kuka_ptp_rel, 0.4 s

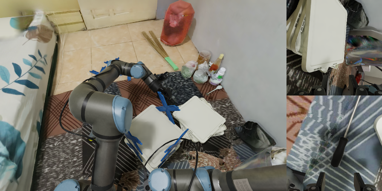R joints 9 -54 -146 -86 87 -12, 123 -135 94, 10 -24 -97, 93 36 1, 48. L joints -95 -130 -74 -109 36 48, 567 -102 150, -45 -78 -42, -21 -37 91, 35. Camera 28 -15 943, 57 10 -81, 17 -99 0

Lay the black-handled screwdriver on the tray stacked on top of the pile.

R: PTP_REL {A1 0.54, A2 -5.59, A3 -2.65, A4 4.53, A5 -0.52, A6 0.74}
R: GRIP(55.9)
L: GRIP(35.0)
